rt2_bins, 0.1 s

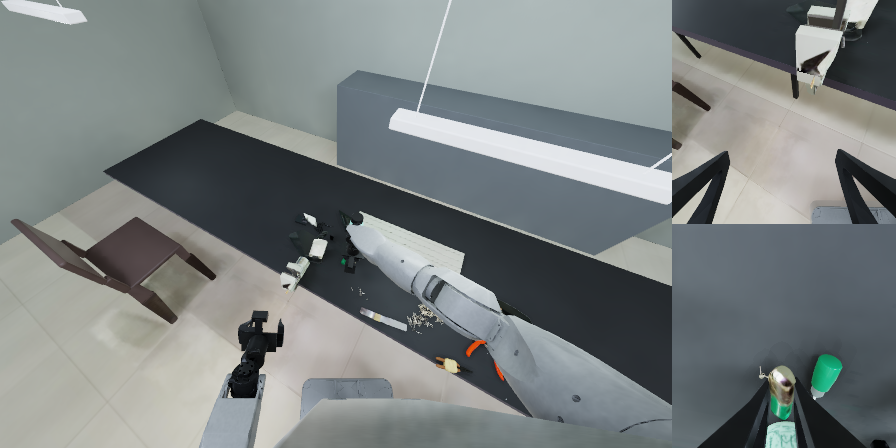R 617 -11 30, -1 1 -100, 20 98 0, 18. L 328 299 136, 78 7 -63, -1 -99 -13, 89. Base. Camera 158 61 916, 60 0 -80, 0 -100 0

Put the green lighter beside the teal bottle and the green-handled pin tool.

0 132 125 127 129 127 125 255 128 128 128 128 128 128 2 128 128 128
